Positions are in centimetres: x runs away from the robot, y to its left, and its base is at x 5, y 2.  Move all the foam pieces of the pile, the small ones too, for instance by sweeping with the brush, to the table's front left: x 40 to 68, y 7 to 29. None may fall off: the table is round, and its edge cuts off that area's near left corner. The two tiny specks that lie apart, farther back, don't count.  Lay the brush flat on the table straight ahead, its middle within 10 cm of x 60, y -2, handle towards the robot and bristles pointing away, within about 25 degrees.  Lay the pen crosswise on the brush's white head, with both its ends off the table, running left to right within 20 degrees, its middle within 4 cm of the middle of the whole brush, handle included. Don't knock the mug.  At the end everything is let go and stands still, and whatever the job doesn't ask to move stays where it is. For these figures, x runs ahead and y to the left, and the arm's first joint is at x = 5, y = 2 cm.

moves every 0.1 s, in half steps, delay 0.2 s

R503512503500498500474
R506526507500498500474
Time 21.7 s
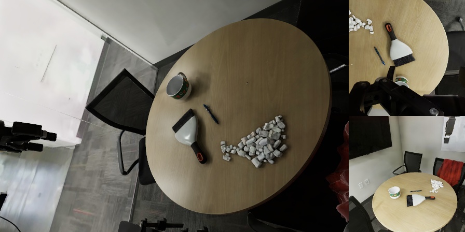C540 R337549308500599512400501494088e332484180

R517564516498494499478
R525596527498490499489
R540640538498484499500
R550668545496480500500
R554686549495478498500
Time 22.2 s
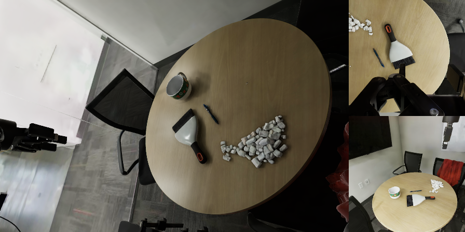C540 R338558310499599510400500492061e332483184

R555692552495476498500
R555692554495476498500
R556690554495476498500
R557690557495476498500
R557690559495476498500
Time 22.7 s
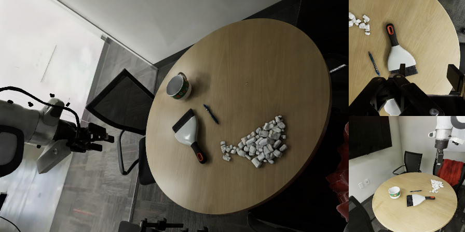C540 R347591317498600506402500481061e335480204

R556692561496476498500
R554690564496476498500
R554690569496476498500
R556692570496478498500
R551690567496480498500
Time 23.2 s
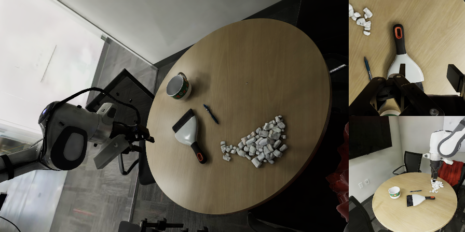C540 R355626324499600502405500467061e339486234

R543686564498482499500
R529670553500488500500
R516654542501492503500
R507604534503494503500
R504556530505496502500
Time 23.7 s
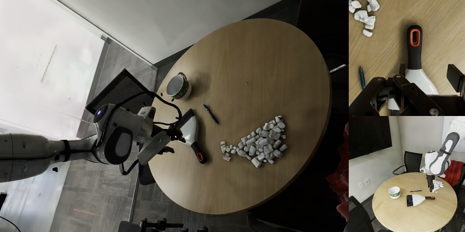C540 R363659330501600498409500458061e343503261

R503518528505498502500
R502498525505498502500
R501490522505498502500
R500492515
R500494509
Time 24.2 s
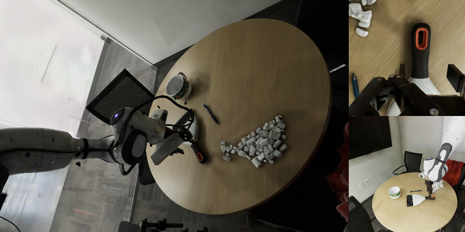C540 R364669333501600498410500457061e346512269

R500498504
hold
hold
hold
hold
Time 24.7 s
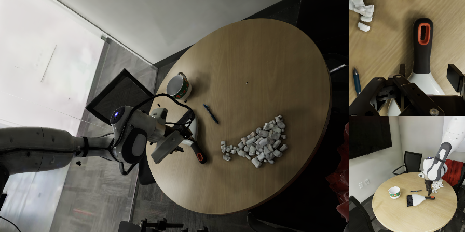C540 R364669334500600499410500457061e346512269

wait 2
R501512498
R498524499
R498554499
R496582500
R497596503
R498602508
R501588512
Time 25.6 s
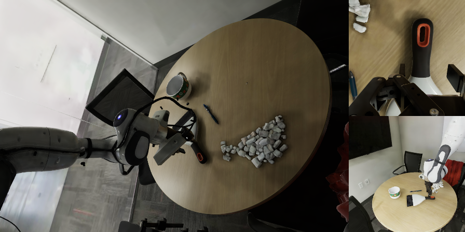C540 R363674333500600500410500456061e347515272

R503570512
R503546512
R503526512
R503514512
R502508510
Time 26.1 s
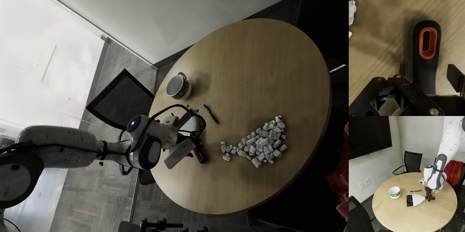C540 R363687333500600499410500456061e348525277

R501508507
R501508503
R500508500
R500506500
hold
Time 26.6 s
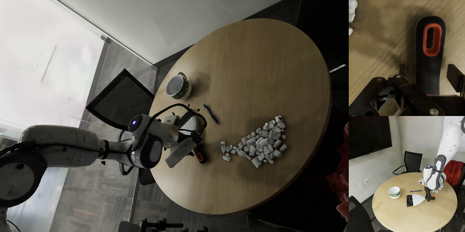C540 R363687334500600500410500456061e348526278

hold
hold
hold
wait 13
R499498497500500500460
R499498497500500500460
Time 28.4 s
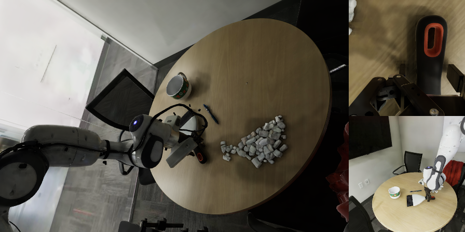C540 R363688335500600500410500457061e348527278

R499498497500500500460
R499498497500500500460
R499498497500500500461
R501498498500500500461
R501498498500500500461
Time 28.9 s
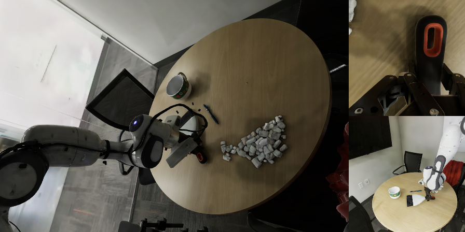C540 R363688335500600500410500456039e348527278

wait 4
R503482499495498498490
R505468498491496496490
R514426498477490487490
R524386500467486481490
R530342507458480472490
R533310515452478465490
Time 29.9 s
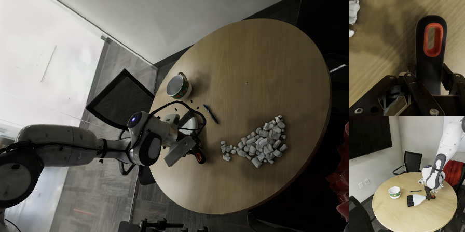C540 R364684333501600493411498454039e346524277

R544298518448472459490
R558298518446468455490
R594320521443460447490
R625342524442452440490
R663382533444440435490
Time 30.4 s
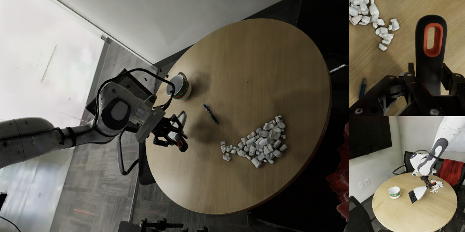C540 R371651332524590464420498440039e334511270

R687416539445432433490
R704448545449428428490
R709462547453426426490
R709466552461426423490
R704468558468424421490
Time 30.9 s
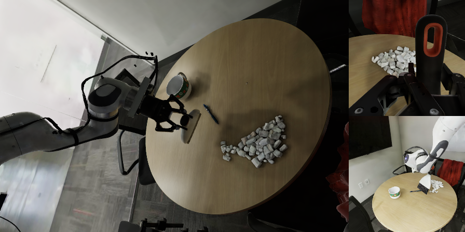C540 R402629333570557457447502415039e329515272

R693466555480426425490
R681466552486428425490
R651474549493436433490
R626482551498442437490
R574520554502454448490
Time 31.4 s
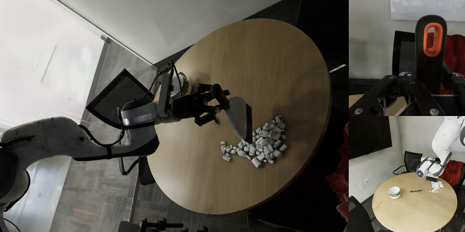C540 R442623337599511488488500401039e327530280

R534552560503464455490
R499564564502474466490
R486558564502480472490
R482532558503484479490
R486510551505488485490
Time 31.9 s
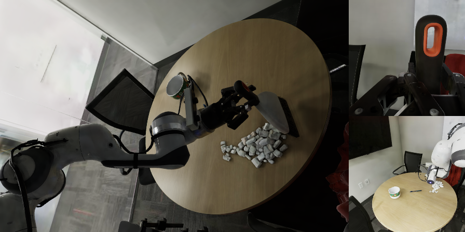C540 R456630336599487508507499400039e326549286

R489494543505492489490
R489486539506494492490
R489486534506496492490
R490486531504496491490
R491490524503496493490
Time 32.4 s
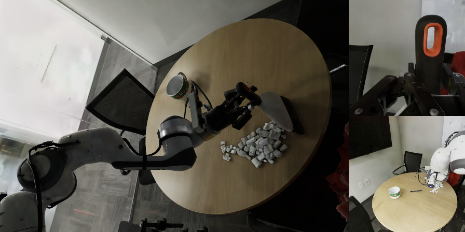C540 R456635340598483512512498401039e326557287

R494498517
R496500509
R497500503
hold
R500496500
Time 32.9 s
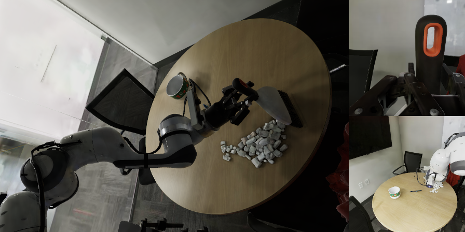C540 R454634343597479513513500401039e326559287

R501494498
R501496498
hold
hold
hold
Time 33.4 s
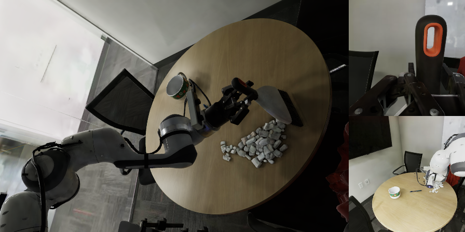C540 R454633344597478513514500401039e325560287

hold
R497512497
R494522495
R491534496
R488544497
R468536492500498500490
R449522486500494500490
R420516479499490502490
R392514471499488506490
